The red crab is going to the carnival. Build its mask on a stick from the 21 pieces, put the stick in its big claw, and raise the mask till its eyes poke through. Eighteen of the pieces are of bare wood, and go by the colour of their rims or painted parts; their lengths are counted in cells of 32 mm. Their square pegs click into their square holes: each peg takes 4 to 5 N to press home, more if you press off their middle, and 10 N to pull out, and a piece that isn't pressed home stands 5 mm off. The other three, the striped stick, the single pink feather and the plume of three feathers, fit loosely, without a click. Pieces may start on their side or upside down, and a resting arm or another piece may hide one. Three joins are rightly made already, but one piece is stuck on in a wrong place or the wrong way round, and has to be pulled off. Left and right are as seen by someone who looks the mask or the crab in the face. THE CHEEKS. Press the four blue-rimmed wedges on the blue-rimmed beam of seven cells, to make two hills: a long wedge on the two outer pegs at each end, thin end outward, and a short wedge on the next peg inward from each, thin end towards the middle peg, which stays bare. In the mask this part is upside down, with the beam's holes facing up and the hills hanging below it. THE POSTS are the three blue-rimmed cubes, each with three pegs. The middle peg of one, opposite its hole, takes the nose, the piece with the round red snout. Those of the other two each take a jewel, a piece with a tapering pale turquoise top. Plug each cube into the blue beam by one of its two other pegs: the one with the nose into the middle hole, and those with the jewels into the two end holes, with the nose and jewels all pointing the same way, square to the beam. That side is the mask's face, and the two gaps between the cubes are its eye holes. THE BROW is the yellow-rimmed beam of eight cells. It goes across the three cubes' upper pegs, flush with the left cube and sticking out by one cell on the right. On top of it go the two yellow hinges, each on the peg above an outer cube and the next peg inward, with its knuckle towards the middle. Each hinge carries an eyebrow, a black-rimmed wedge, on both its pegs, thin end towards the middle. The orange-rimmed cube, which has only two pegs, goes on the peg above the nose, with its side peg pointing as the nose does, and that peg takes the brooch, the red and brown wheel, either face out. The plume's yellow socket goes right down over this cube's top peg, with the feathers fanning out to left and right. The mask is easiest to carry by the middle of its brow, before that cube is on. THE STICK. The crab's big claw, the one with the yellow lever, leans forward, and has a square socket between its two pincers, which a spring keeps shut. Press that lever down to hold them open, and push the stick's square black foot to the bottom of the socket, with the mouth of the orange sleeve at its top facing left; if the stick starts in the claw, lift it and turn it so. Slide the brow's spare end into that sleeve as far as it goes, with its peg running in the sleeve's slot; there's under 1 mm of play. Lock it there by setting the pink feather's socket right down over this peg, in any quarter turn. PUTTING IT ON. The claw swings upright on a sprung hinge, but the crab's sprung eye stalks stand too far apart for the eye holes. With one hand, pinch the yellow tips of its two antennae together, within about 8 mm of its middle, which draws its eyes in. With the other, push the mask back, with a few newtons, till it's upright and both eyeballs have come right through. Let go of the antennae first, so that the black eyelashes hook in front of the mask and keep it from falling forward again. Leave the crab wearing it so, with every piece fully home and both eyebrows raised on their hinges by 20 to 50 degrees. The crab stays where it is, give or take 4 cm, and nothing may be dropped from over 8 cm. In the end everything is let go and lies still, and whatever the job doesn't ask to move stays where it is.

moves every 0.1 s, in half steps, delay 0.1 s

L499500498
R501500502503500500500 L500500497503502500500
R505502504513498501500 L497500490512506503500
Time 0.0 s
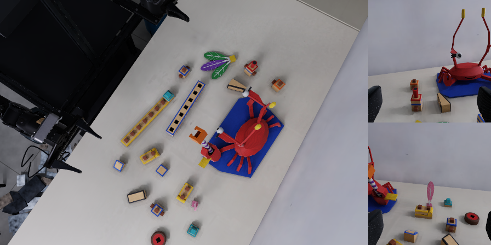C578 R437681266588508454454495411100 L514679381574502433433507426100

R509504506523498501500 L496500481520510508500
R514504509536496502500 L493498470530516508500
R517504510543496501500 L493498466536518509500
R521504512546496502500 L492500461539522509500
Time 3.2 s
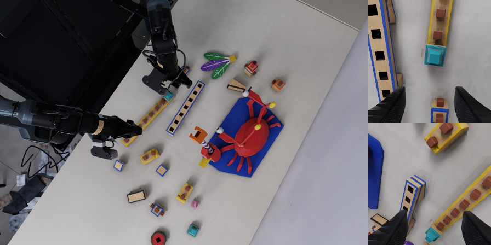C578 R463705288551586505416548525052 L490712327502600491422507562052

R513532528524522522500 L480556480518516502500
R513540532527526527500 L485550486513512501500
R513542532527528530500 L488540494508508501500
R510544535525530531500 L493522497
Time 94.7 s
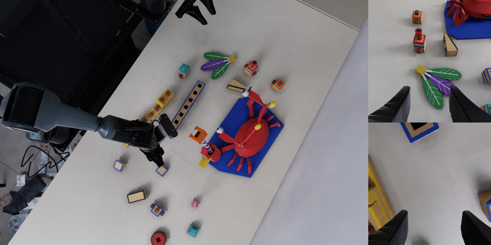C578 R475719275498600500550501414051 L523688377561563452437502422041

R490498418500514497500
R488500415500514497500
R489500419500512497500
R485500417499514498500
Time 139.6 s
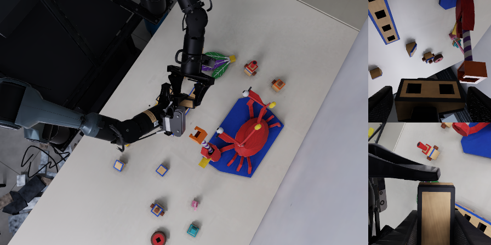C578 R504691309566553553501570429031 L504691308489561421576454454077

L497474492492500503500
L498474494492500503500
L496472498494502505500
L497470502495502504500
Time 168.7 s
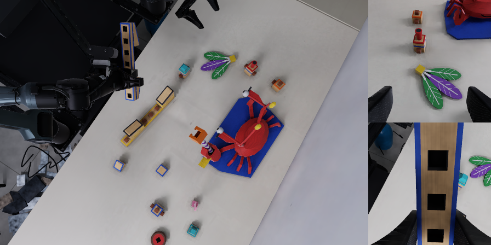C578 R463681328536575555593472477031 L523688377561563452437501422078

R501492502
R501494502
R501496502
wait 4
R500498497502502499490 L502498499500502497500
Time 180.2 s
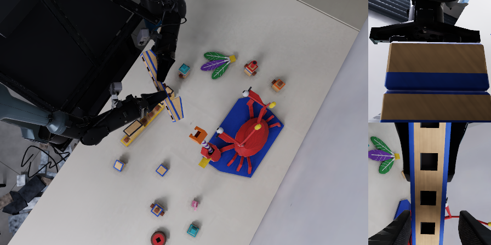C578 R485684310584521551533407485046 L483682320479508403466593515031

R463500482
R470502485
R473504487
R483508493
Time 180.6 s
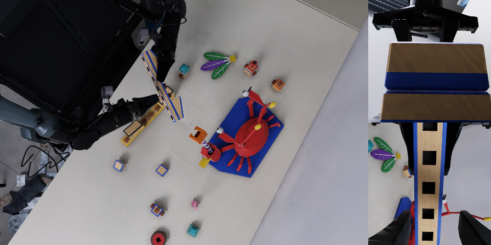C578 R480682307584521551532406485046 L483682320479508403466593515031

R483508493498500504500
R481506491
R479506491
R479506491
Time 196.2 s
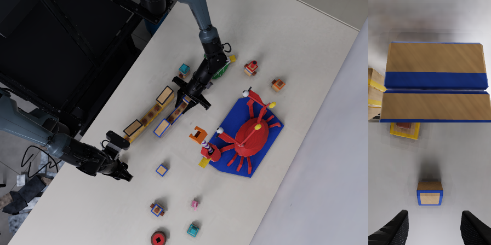C578 R446721260503600498585497448050 L499733313451569446574499433031

L495522504
L495526504
L495530504
L497530502505502496490
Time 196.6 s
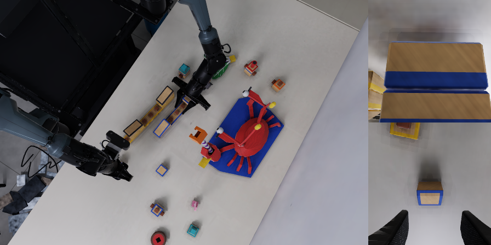C578 R446721260503600498585497448050 L499733312451568446574500433031

L498530504505502494490
L497528507505502494490
L497528507505502494490
L497528507506502495490
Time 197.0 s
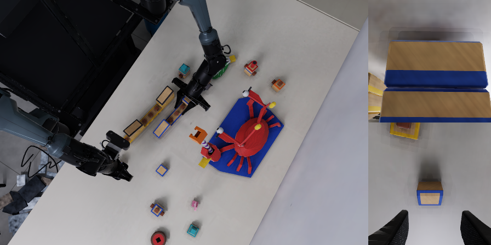C578 R445721260503600498585497448050 L498734312451567445574499433031

L499528508506500495490
L499526508508500494490
L499526508508502494490
L499526508508500494490
L499526508507502493490
L497526510507502493490
L499526508507502493490
L499526508508502494490
L497526510508500494490
L499526508507502493490
R494506499501500502500 L499526508507502493514
R489512498504500505500 L499526508508502494512
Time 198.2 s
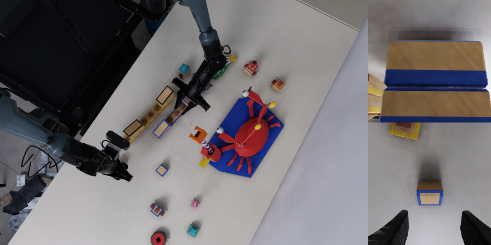C578 R445721260503600498585497448050 L498734312451567445574499433032

R490524500 L500526510508502494510
R494532499 L498516511505502496500
R499526498 L503504515
R505518496 L510498520
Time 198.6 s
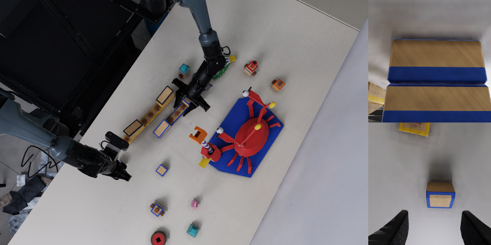C578 R443725261498600501585502448050 L499736312451569446574499433042

R506508495 L517480530503502493500
R508504497 L525464539501502492500
R506502498 L526442536495504486500
R505500496 L525428531492506481500
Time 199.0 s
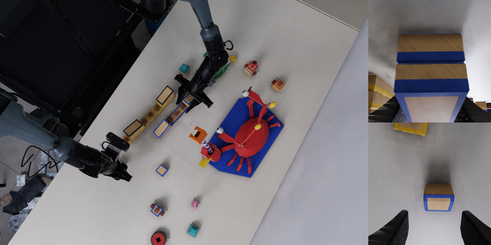C578 R443726261499600501585501448050 L502731315453570446573496432042

R505500496 L514446522494506485500
R505500496 L511444519490508480500
R505500496 L511438519489508474500
R505500496 L510442517490508475500
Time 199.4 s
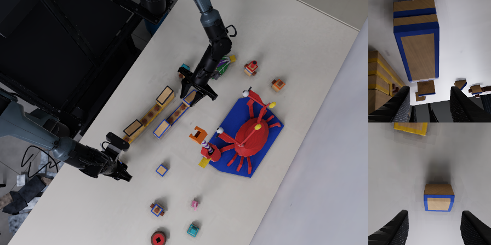C578 R443726261499600501585501448050 L505719317459570441570483431042

R506500498 L511438519488510469500
R506500498 L512434523487510465500
R506500498 L511450522489508471500
R505500496 L513452528491508467500
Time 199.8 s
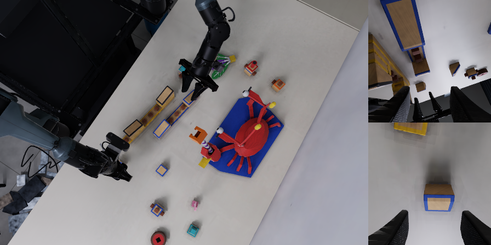C578 R443726261499600501585501448050 L506708319465570438563469429042

R505500496 L515450534489508461500
R503500498 L517448544489510454500
L519450548491512450500
L522462551495512449500
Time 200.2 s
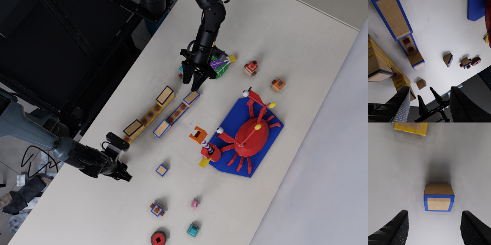C578 R443726261499600501585501448050 L508698324475571434552452429042

L521472554498512450500
L524482557500512448500
L525486559501512447500
L525492559504512448500
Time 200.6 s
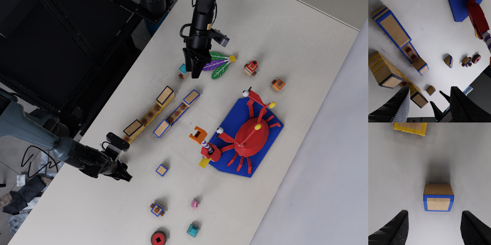C578 R443726261500600500585501448050 L509692332487574434532440427042

L526494560507512448500
L528498559507512448500
L528500559509514447500
L529502558509514447500
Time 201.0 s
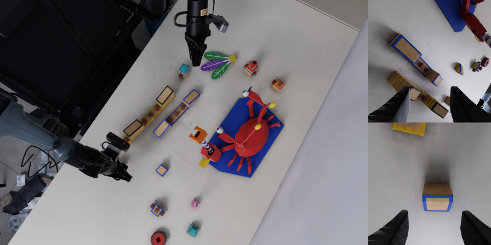C578 R443726261500600500585500448050 L512690341501577436510436424042

L530500559510514449500
L530500559513512449500
L529500558513512449500
L528500556514514448500
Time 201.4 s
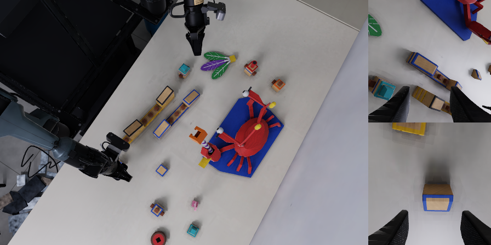C578 R443726261500600500585500448050 L514690350515578439487440421042

L528500556514514448500
L530498555515514450500
L530498555515514450500
L529498553517514448500
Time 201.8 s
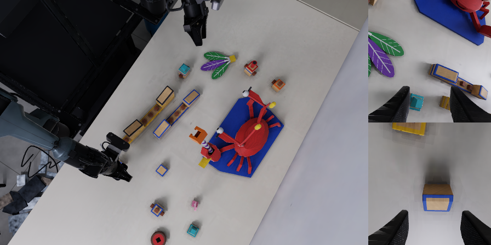C578 R443726261500600500585500448050 L517690359529577443467452419042

L527496552517514448500
L526494550518514450500
L524494547518512453500
L521494532513508463500
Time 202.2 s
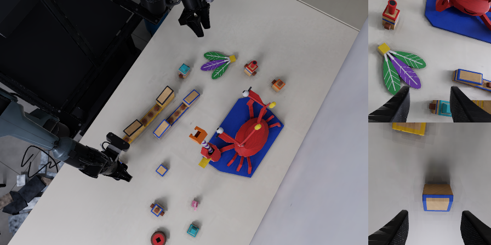C578 R443726261500600500585500448050 L519690367542574447450470419042

L520494528513508466500
L519492526511508467500
L518492524511508470500
L515492521509506474500
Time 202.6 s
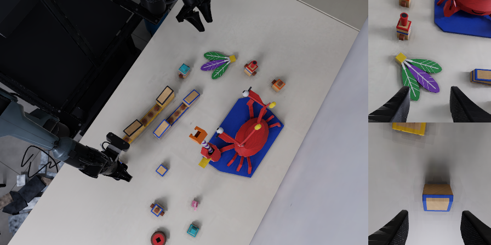C578 R443726261500600500585500448050 L521690373551570450442485420042

L514492517507506475500
L514492517507506475500
L516492518509506474500
L513492515506504478500
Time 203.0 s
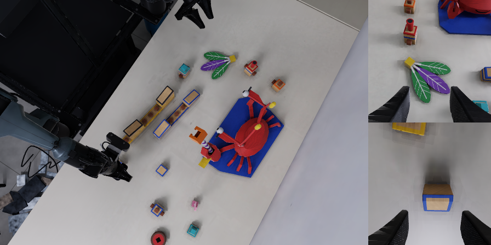C578 R443726261500600500585500448050 L522690375555567451438494422042

L513492511504502482500
L513492508504502485500
L511492505502500489500
L510492503500500490500
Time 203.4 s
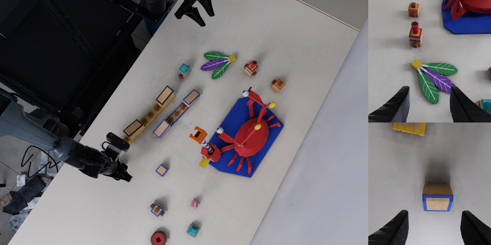C578 R443726261500600500585500448050 L522690377557566452437498422042

L508492501499500491500
L508492501499500491500
L507494500499500491500
L507494500497500492500
L509492499498500494500
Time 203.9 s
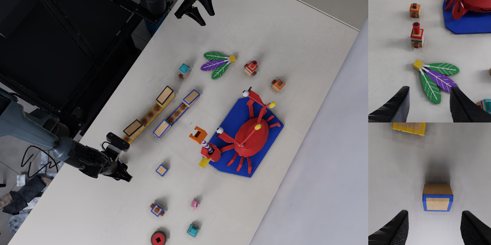C578 R443726261500600500585500448050 L522690377558566452437500423042

L509492499500500493500
L509490499497500492500
L509490499497498492500
L509490499497500492500
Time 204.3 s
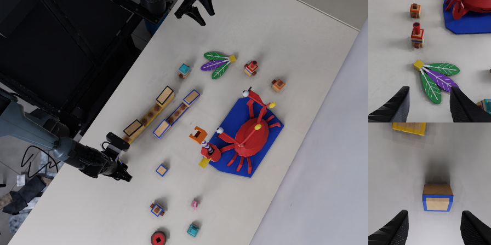C578 R443726261500600500585500448050 L522690377558566452437500423042

L509490499497500492500
L509490499497500492500
L508490497497500492500
L506490498497500492500
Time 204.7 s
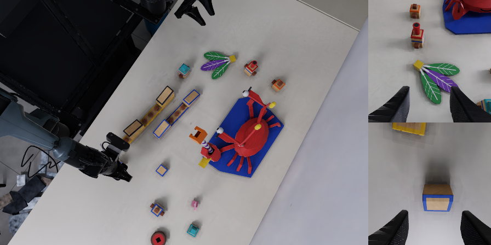C578 R443726261500600500585500448050 L522690377558566452436500423042

L507490500497500492500
L509490499497498492500
L508492497497500492500
L509492499497498492500
L509492499499500491500
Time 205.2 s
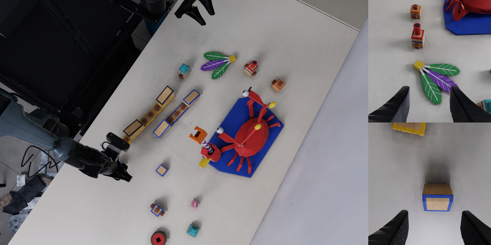C578 R443726261500600500585500448050 L523689377559565452437500422042

L506492498498500494500
L506492498498500494500
L506492498498500494500
L506492498498500494500
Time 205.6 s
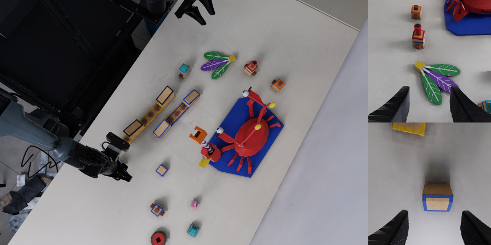C578 R443726261500600500585500448050 L523689377559565452437500422042

L506492498498500494500
L506492498498500494500
L506492498498500494500
L505492496498502494500
L505494496
hold
